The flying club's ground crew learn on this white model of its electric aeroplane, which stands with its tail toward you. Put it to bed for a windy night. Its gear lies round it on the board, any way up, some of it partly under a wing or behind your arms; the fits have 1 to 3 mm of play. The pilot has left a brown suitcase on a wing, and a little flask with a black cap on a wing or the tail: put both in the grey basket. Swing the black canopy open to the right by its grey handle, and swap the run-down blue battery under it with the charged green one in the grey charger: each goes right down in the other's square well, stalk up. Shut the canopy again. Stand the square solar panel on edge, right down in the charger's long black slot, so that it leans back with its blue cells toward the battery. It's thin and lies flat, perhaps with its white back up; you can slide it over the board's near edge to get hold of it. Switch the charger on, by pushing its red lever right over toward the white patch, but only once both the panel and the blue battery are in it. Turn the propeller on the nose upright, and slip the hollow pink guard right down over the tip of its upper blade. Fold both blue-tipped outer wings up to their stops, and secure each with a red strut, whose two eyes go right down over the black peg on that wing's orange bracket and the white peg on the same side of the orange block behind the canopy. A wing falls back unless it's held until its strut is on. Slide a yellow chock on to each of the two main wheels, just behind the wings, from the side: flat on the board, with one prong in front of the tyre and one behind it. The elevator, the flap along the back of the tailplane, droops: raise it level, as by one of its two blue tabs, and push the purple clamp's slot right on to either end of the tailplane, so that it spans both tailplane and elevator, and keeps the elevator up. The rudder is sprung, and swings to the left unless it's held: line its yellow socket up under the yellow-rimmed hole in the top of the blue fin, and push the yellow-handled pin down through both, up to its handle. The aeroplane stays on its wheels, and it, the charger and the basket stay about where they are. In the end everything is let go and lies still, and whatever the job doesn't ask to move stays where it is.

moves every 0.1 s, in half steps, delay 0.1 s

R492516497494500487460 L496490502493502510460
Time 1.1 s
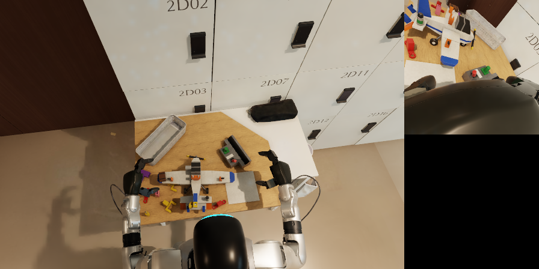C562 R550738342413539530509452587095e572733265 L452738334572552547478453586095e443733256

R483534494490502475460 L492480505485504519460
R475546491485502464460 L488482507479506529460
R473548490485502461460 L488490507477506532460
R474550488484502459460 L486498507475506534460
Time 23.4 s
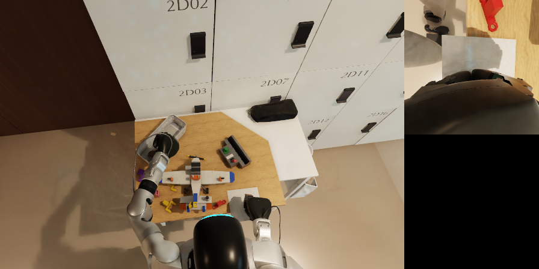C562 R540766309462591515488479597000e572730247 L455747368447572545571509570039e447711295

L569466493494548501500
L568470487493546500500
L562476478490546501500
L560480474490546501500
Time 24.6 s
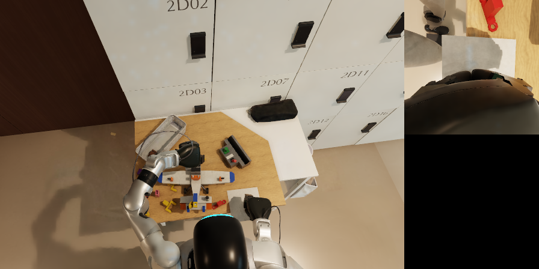C562 R540766309462591515488479597000e572730247 L484737353489583554598518492039e447699298

L541500448480542501500
L541500448480542501500
L538502449477542502500
L535504446477540502500
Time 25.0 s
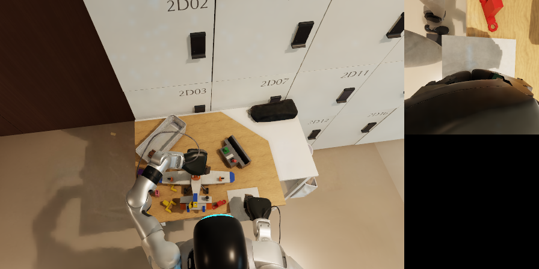C562 R540766309462591515488479597000e572730247 L491737344500589546592518465039e450696300

L524508444475538505500
L519512441472536506500
L511516438470534506500
L503522437468530508500
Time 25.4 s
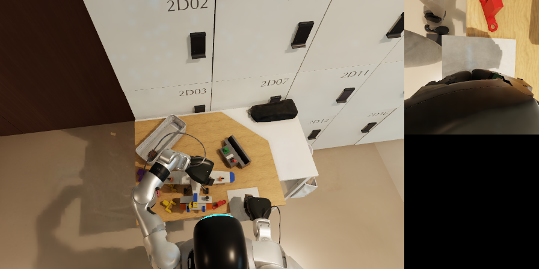C562 R540766309462591515488479597000e572730247 L495739334506595531580514441039e455694302

L498514458478520505500
L495514463480516506500
L496514466481514507500
L495516463481512507500
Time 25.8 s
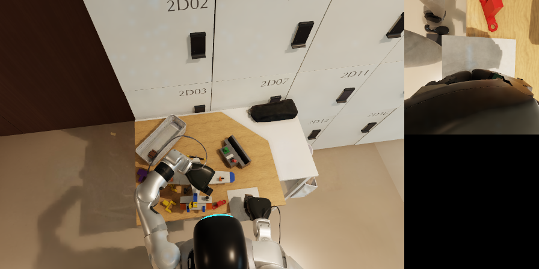C562 R540766309462591515488479597000e572730247 L495742326505599516571508430039e457694303

L496512469485510505500
L497510475486508503500
L497510479488508504500
L498510482489506502500
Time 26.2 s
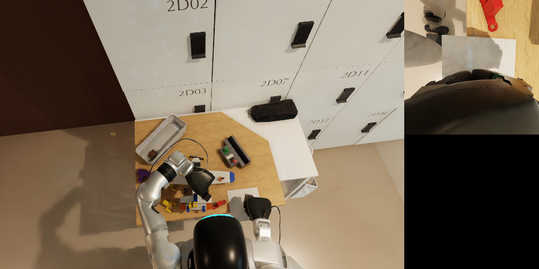C562 R540766309462591515488479597000e572730247 L493744321501600507566505425039e458695304

L499508483490506501500
L499508483490506501500
L499508483490506501500
L499506487493504500500
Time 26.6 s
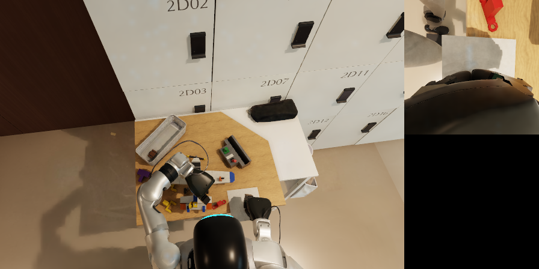C562 R540766309462591515488479597000e572730247 L493745319499600502563502422039e459695304

L503504492
L503502495
L505502496
L504502498
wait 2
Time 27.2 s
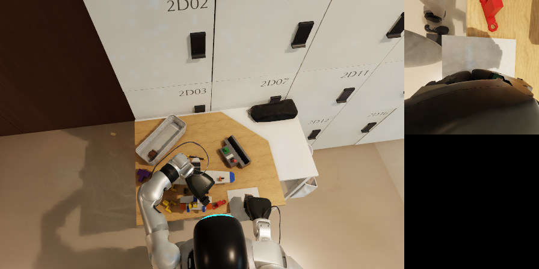C562 R540766309462591515488479597000e572730247 L492746318499600500562501421039e459695304

hold
hold
hold
hold
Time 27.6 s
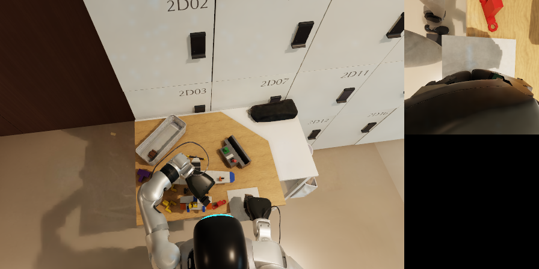C562 R540766309462591515488479597000e572730247 L493746317500600500562500421039e459696304

L523502494
L543504490500498500500
L545502489
L530512494
L519522496
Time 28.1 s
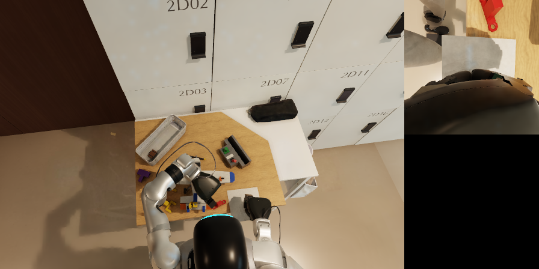C562 R540766309462591515488479597000e572730247 L499747316499600500562500422039e462698305

L516526498
L512518500
L504516501
L499518502
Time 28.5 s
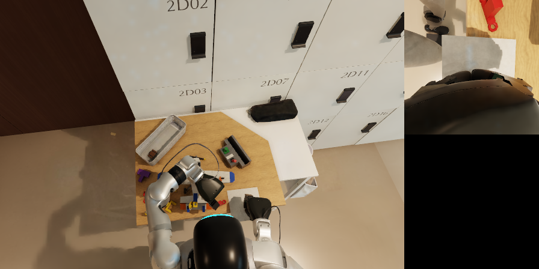C562 R540766309462591515488479597000e572730247 L501750315500600499562499422039e464700305

L499520502
L499518502
L499518502
L498514499
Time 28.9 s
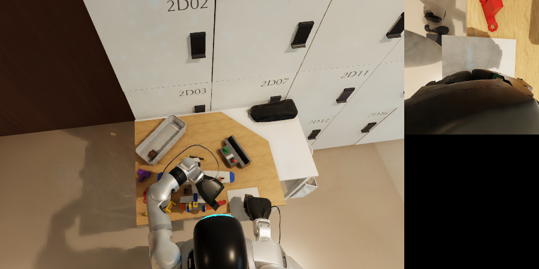C562 R540766309462591515488479597000e572730247 L501753315500600499563499422039e464702305

L498508499
hold
hold
hold
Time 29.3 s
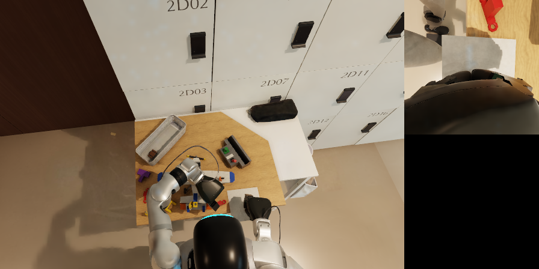C562 R540766309462591515488479597000e572730247 L501754315500600499563499422039e464703305

L497502501502500501463
L499502502502500501463
L500500500500500500475
L500500500500500500490
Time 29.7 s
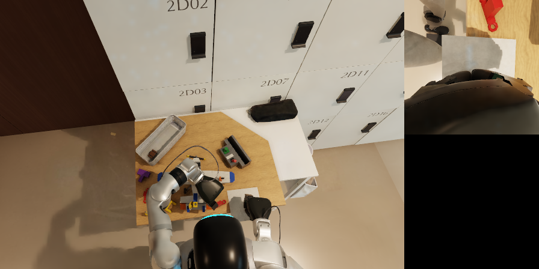C562 R540766309462591515488479597000e572730247 L501755316499600500563500422014e464703305

L501500498500500500491
L500500500500500500491
hold
hold
hold
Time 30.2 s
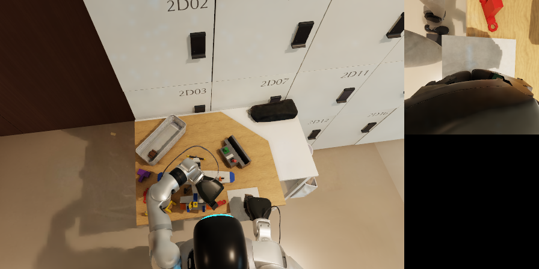C562 R540766309462591515488479597000e572730247 L501755315500600500563500422013e464702305

hold
L500480500
L500458500
L493444507503490499491
L486442515506482499491
L473444523510470499491
